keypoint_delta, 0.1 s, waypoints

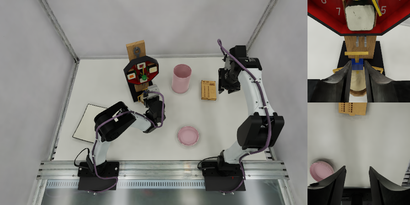R 319 755 489, 2 94 35, 100 -1 -3, 37. L -66 836 535, -37 1 93, 93 2 37, 20. Camera 970, -3 87 49, 100 3 0

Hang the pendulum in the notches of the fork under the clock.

R500501499496500501505499501 L497502511495500497517500507
